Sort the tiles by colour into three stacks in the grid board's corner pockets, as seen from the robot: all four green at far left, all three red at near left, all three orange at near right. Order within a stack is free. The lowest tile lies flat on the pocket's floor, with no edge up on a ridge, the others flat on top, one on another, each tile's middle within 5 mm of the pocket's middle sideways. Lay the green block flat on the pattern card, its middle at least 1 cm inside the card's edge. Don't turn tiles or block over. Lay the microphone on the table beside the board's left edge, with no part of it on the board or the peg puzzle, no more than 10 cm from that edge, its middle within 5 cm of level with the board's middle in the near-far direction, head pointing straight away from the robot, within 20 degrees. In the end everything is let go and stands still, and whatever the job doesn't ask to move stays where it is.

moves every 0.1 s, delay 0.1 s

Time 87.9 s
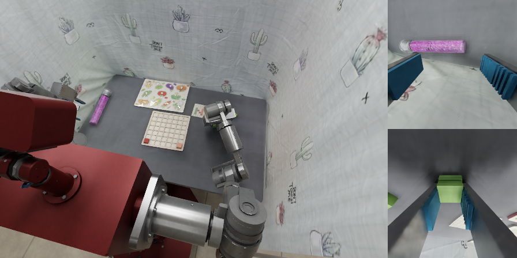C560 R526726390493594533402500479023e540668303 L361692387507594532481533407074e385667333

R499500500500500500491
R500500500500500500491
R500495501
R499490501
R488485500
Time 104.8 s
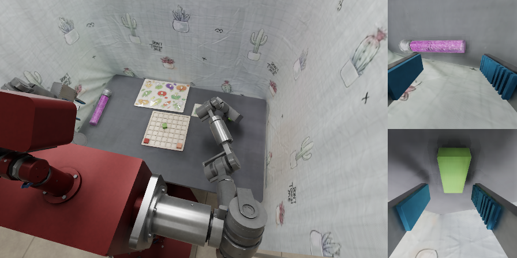C560 R555722402543582538432501574054e531663310 L361692387507594532481533407074e385667333

R497506499
R498504500
R499502500500501500465
R500500500500501500465
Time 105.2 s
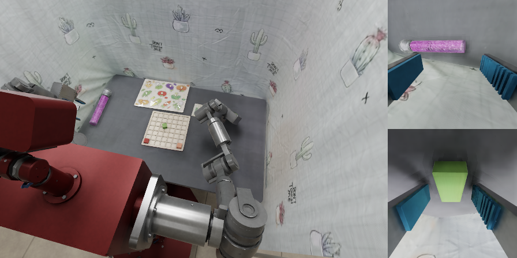C560 R554724402543582538432501574043e530664309 L361692387507594532481533407074e385667333

R500499500500500500487
R500500500500500500492
R501501500500500500492
R500500500500500500492
R500495500
R501490501
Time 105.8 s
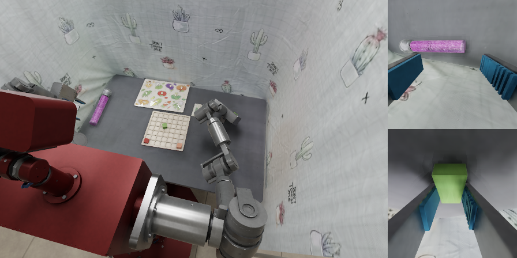C560 R553724402543582538433501574028e530664309 L361692387507594532481533407074e385667333

R491485503500498500490
R481480506500496500490
R471477509500496500490
R465476511500496500490
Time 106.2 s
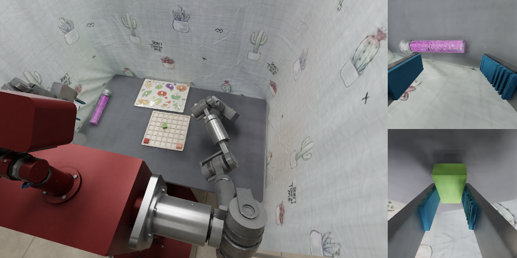C560 R548717403542582539430501572028e529662311 L361692387507594532481533407074e385667333

R472481510501495500490
R481487507501495500490
R485493504500496500490
R487497504500496500490e501495503
